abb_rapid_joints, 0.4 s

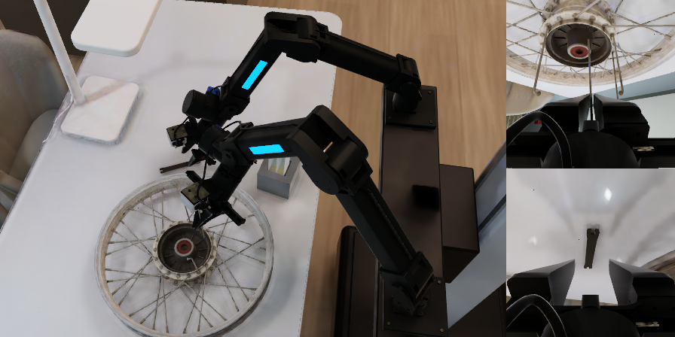R joints 8 153 92 6 -11 -19, 537 -132 35, 49 29 -82, -51 86 0, 40. L joints -31 132 87 -36 -47 -79, 440 135 192, 45 59 -67, -78 62 2, 1. Camera 246 607 1218, 8 -52 -85, -99 -15 0
T_ROB_R: MoveAbsJ [8.2,153.2,91.5,5.8,-11.3,-19.5], vmax, fine, tool0;
T_ROB_R: g_MoveTo 39.8;
T_ROB_L: MoveAbsJ [-31.3,131.9,87.3,-35.8,-47.3,-79.2], vmax, fine, tool0;
T_ROB_L: g_MoveTo 0.8;

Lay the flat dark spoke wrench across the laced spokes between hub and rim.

T_ROB_R: g_MoveTo 40.1;
T_ROB_L: MoveAbsJ [-32.7,132.5,86.5,-36.5,-47.4,-81.3], vmax, fine, tool0;
T_ROB_L: g_MoveTo 0.0;
